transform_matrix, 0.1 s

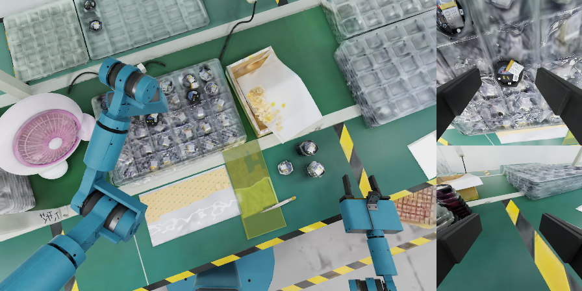R 376 -423 76, 93 0 -38, -1 -100 -2, 72. L 571 226 78, 0 0 -100, 14 -99 0, 69. Camera 338 5 873, 17 0 -99, 2 -100 0
right matrix: 0.379 -0.008 0.925 0.376 -0.019 -1.000 0.000 -0.423 0.925 -0.018 -0.379 0.076; gripper: 0.072
left matrix: 0.991 0.136 -0.004 0.571 0.136 -0.991 -0.001 0.226 -0.004 0.000 -1.000 0.078; gripper: 0.069

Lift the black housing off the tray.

right matrix: 0.379 -0.008 0.925 0.376 -0.019 -1.000 -0.001 -0.423 0.925 -0.017 -0.379 0.076
left matrix: 0.991 0.135 -0.006 0.569 0.135 -0.991 0.001 0.227 -0.006 -0.002 -1.000 0.073; gripper: 0.066
